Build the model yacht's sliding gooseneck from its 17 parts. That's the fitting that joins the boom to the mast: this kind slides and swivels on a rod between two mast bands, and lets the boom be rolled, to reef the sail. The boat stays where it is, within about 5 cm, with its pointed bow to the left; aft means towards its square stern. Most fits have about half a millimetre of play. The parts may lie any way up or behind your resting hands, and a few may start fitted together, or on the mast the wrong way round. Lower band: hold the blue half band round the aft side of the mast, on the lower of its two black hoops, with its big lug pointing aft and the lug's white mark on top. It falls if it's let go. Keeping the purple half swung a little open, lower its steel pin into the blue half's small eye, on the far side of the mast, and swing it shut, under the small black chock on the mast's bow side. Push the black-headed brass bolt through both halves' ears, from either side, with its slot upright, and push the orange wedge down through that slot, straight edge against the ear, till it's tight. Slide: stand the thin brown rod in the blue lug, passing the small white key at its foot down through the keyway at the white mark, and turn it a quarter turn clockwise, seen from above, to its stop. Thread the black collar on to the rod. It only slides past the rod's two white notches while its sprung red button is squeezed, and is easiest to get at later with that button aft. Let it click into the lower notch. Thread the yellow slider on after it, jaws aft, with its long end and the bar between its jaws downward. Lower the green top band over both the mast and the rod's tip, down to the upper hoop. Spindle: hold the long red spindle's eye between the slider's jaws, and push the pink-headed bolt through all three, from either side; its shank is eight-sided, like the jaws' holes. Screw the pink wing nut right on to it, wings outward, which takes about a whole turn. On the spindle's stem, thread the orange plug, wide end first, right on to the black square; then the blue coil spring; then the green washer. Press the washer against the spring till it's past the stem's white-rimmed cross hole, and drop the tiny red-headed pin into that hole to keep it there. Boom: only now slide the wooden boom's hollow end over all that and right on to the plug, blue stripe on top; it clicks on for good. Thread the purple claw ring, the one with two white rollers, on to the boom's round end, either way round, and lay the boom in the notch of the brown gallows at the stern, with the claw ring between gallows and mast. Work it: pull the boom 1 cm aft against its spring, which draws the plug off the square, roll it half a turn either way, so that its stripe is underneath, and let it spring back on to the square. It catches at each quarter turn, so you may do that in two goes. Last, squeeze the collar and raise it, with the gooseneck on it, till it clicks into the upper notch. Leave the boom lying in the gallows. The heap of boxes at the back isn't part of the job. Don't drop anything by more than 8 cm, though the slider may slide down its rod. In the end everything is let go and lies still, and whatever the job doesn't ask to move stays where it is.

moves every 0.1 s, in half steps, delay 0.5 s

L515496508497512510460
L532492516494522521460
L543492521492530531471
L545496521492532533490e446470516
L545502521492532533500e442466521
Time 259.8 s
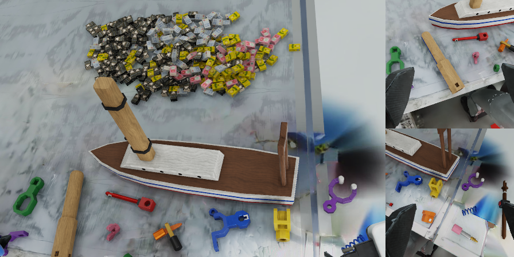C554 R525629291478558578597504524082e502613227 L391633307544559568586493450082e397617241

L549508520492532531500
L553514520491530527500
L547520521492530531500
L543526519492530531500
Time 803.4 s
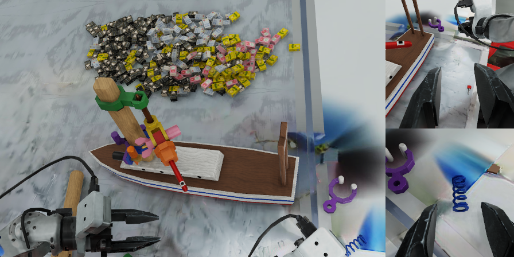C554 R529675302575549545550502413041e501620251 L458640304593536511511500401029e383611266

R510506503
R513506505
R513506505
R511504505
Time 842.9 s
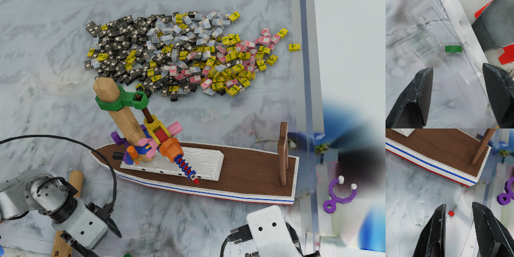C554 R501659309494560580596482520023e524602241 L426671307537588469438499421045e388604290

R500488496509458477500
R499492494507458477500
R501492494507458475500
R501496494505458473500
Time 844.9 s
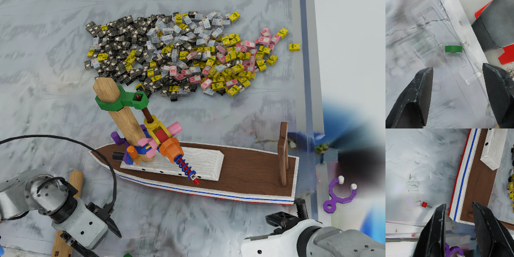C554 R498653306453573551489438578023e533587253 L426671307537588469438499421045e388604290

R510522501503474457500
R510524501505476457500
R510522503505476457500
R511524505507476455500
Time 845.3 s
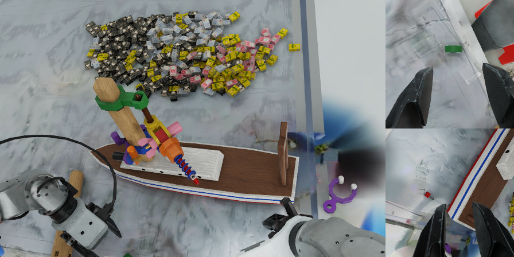C554 R498656306462582543461444573023e533587255 L426671307537588469438499421045e388604290

R513524505507478455500
R511526505509480455500
R513528507511480454500
R511528507511482456500
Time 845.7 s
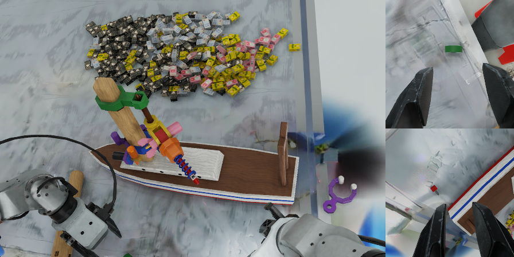C554 R499660305475589538438455564023e532590258 L426671307537588469438499421045e388604290

R517526508509484461500
R517520506508488467500
R515516506507492473500
R513514505507494477500
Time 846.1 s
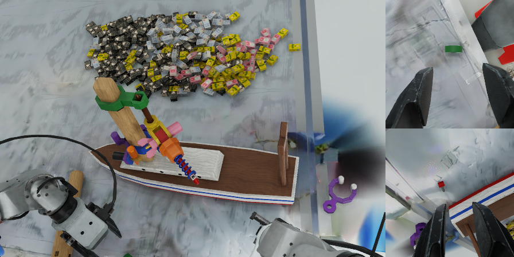C554 R499665305491592539420471552023e529594261 L426671307537588469438499421045e388604290

R511512507508494481500
R513510507506494481500
R511510505506496483500
R511510505506496483500
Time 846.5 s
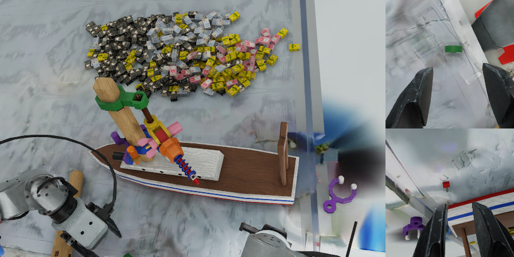C554 R499669305506590543411486542023e526600263 L426671307537588469438499421045e388604290

R509506505505498487500
R510504501503500492500
R508500501
R506500503
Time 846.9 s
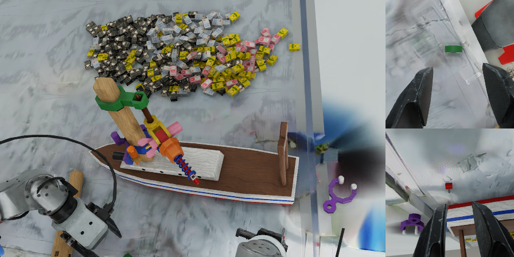C554 R499671306512588546408493538023e524602264 L426671307537588469438499421045e388604290

R506502501
R504502502
R504500500
R504500500
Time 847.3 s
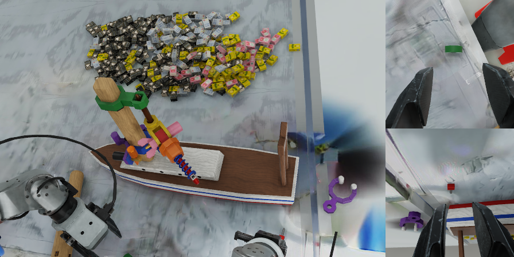C554 R500672306516586548407498536023e523604264 L426671307537588469438499421045e388604290

R506500501
R506500501
R506500499
R506500499
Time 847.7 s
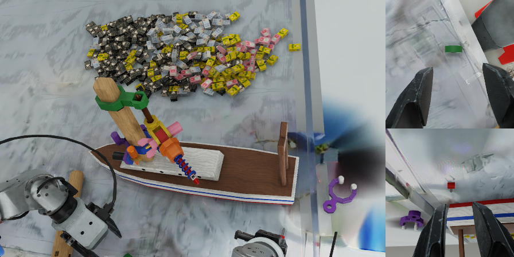C554 R500672306517586548407498537023e523604264 L426671307537588469438499421045e388604290

R506500501
R504500502
R506500499
R506500499
R506500501
R504500502
R504500500
R506500499
R504500502
R504500502
R504500502
R504500502
R504500500
R506504501500500500510
R508508503500500500510
R508512503500500500506
R508512503
R506512503
R508512503
R506512503
R506512503
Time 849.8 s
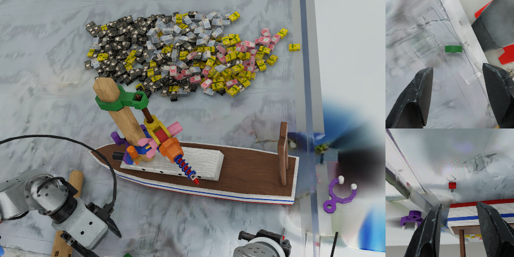C554 R501673307517586548407498537032e523604264 L426671307537588469438499421045e388604290

R506512503
R505512505
R505512505
R507512505
